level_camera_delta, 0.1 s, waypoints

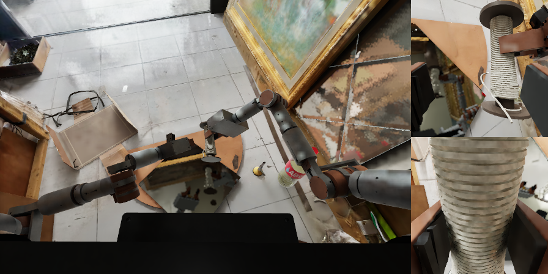R 15 700 437, -65 75 -5, 74 65 13, 32. L -87 649 366, 50 64 58, 80 -59 -4, 60. Base. Camera 959, -1 85 53, 100 1 0

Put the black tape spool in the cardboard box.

R500501499500500500468 L537506481502508493508 B500500501
